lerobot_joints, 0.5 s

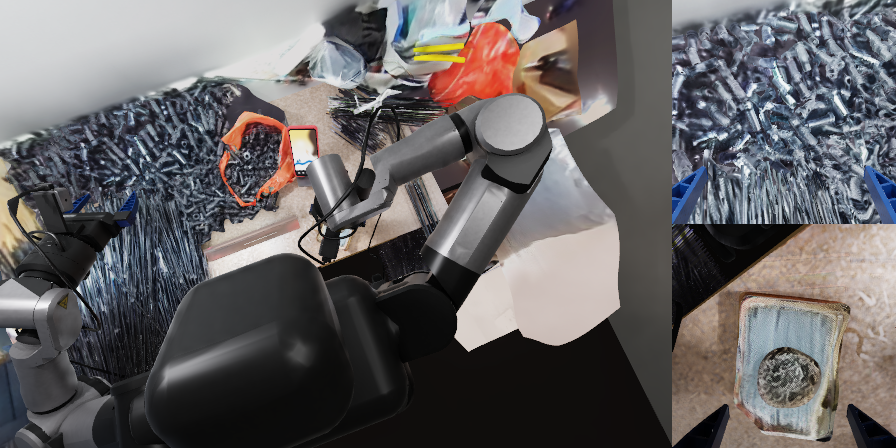R joints -100 -75 89 -143 89 -72 35, 223 -166 110, -2 0 -100, 56 83 -1, 75. L joints -2 61 24 -132 -116 -70 -101, 436 310 232, 77 -24 -59, -29 -96 0, 102. Camera 102 -119 875, 15 -5 -99, -35 -94 -1
{"right_j1.pos": -99.7, "right_j2.pos": -74.7, "right_j3.pos": 88.9, "right_j4.pos": -143.1, "right_j5.pos": 89.5, "right_j6.pos": -71.6, "right_j7.pos": 34.6, "right_grip.pos": 73, "left_j1.pos": -2.0, "left_j2.pos": 61.1, "left_j3.pos": 24.5, "left_j4.pos": -132.4, "left_j5.pos": -116.3, "left_j6.pos": -70.2, "left_j7.pos": -101.4, "left_grip.pos": 100}

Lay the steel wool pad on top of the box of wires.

{"right_j1.pos": -103.4, "right_j2.pos": -75.9, "right_j3.pos": 86.0, "right_j4.pos": -141.1, "right_j5.pos": 83.4, "right_j6.pos": -74.1, "right_j7.pos": 31.9, "right_grip.pos": 100, "left_j1.pos": -2.0, "left_j2.pos": 61.1, "left_j3.pos": 24.5, "left_j4.pos": -132.4, "left_j5.pos": -116.3, "left_j6.pos": -70.2, "left_j7.pos": -101.4, "left_grip.pos": 100}
